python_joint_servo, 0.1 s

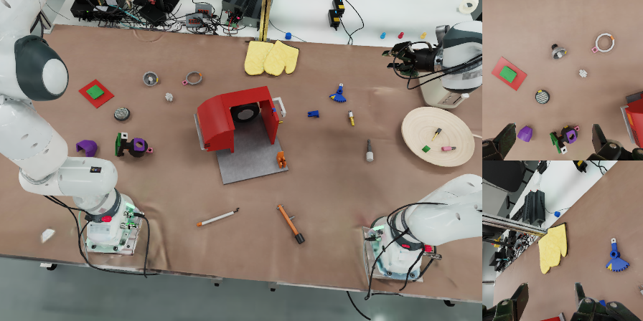R joints 38 -23 -36 -145 62 154 -26, 549 -439 334, 55 59 -59, -14 -64 -76, 53. L joints 3 2 -9 -85 2 85 -3, 549 497 478, -6 4 -100, -2 -100 -4, 85. Camera -283 28 1110, 44 3 -90, 9 -100 1
right.servo_j([0.657, -0.410, -0.630, -2.534, 1.091, 2.682, -0.460])
right.gripper.move(0.053)
left.servo_j([0.045, 0.034, -0.149, -1.480, 0.041, 1.481, -0.048])
left.gripper.move(0.085)

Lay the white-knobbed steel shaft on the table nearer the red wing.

right.servo_j([0.486, -0.379, -0.445, -2.578, 0.709, 2.508, -0.214])
